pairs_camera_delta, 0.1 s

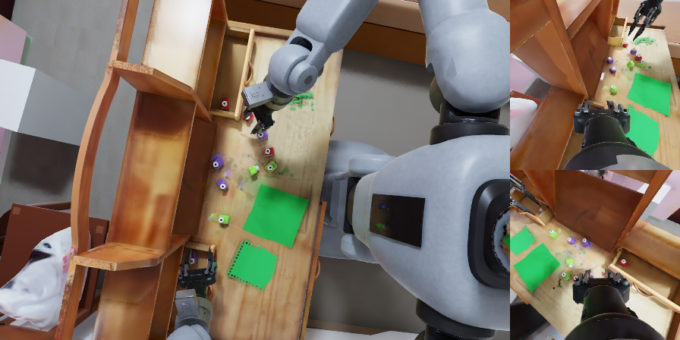R -17 -126 914, -33 24 91, -41 -91 9, 44. L -153 226 904, -8 -48 87, 99 -12 2, 51. Camera 992, 0 -4 -100

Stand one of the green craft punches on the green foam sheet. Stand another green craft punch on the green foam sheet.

R: position x=+44 y=+63 z=+12 rotation rx=+4.3 ry=+4.1 rz=-10.0 grip=+1 | L: position x=+33 y=-30 z=+14 rotation rx=-1.0 ry=+0.9 rz=+6.0 grip=+1
